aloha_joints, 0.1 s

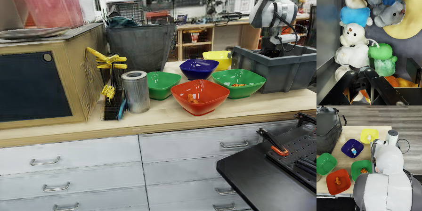R joints -20 38 -12 -102 9 139 -28, 556 -342 50, -3 -2 -100, 17 99 -3, 53. Camera -97 576 402, 81 -33 -49, -42 -91 -7
[-0.349, 0.659, -0.212, -1.783, 0.151, 2.428, -0.489, 0.61]

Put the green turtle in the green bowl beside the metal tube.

[-0.360, 0.689, -0.202, -1.784, 0.161, 2.486, -0.502, 0.61]
